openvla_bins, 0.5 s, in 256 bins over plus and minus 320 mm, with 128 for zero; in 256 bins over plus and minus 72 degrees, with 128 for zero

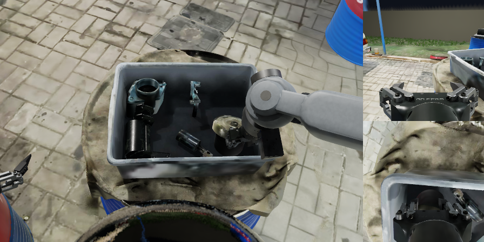R 149 66 937, -8 34 94, -99 9 -12, 44. L -382 62 795, 22 -59 78, 97 22 -11, 102. Camera 848, 5 -58 -81

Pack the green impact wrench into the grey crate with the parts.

125 112 139 128 128 128 110 128 128 128 128 128 128 255
